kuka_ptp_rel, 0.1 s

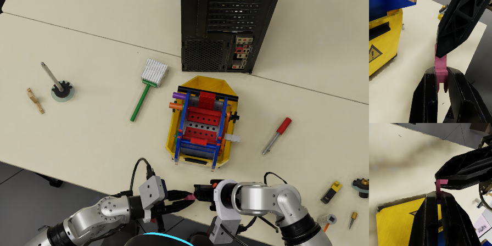R joints -48 -53 34 -12 -21 -59 62, 211 -20 102, -1 58 -81, -31 77 56, 4. L joints 3 41 -25 -42 -41 26 -16, 197 -2 85, 47 -85 -25, -82 -52 24, 11. Camera 81 -28 942, 31 10 -95, 30 -96 0

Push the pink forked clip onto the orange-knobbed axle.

R: PTP_REL {A1 -0.06, A2 -0.07, A3 0.06, A4 0.11, A5 -0.10, A6 -0.06, A7 0.04}
R: GRIP(0.0)
L: GRIP(0.0)
